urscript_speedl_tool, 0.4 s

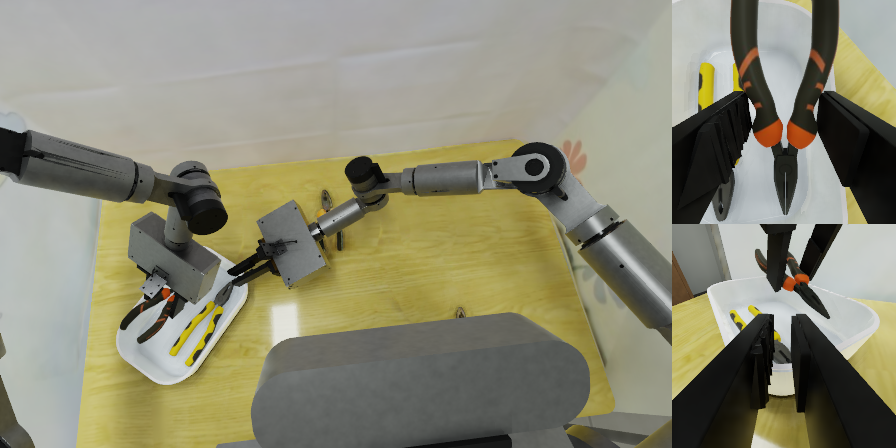R -184 751 198, -87 25 -43, -44 0 90, 12. L -313 738 149, -38 83 -40, -83 -12 55, 47. Camera 824, 0 93 38, 100 0 0

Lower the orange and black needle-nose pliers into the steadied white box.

speedl(in_tool([0.000, 0.000, 0.000, 0.00, 0.00, 0.00]), a=5) # right
rq_move(211) # right
speedl(in_tool([-0.025, -0.003, 0.040, 0.01, 0.00, 0.00]), a=5) # left
rq_move(249) # left
